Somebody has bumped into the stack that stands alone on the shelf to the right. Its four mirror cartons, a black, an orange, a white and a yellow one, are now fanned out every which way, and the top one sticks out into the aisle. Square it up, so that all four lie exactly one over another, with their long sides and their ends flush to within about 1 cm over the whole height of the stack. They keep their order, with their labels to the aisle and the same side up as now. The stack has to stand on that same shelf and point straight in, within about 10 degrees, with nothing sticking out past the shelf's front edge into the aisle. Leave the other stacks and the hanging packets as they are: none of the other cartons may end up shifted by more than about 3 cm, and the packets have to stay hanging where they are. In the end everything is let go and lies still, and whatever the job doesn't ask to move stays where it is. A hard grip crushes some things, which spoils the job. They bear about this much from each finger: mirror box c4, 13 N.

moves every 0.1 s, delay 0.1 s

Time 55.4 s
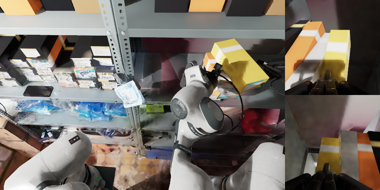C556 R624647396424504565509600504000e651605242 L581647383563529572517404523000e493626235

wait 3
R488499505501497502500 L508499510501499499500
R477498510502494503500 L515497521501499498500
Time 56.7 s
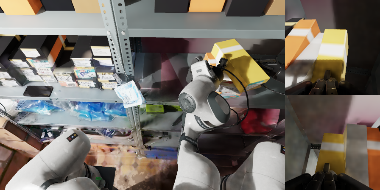C556 R615646399421500561506600508000e653608246 L588646390563527573515404522000e499627243

R491496496 L504496506
R491498495 L504497509
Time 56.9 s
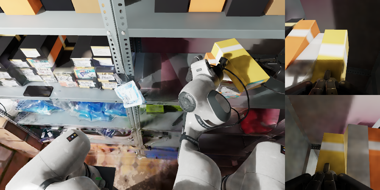C556 R615645399421500561506600508000e653608246 L587645391562527573515404523000e499625244

R490499494 L503499513
R490499495 L504498514
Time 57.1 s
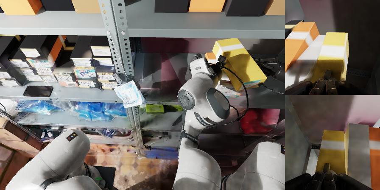C556 R614645399421500561506600508000e653608245 L586646394562527573515404523000e499625246

R489499495 L504497514
R489500496 L505497512
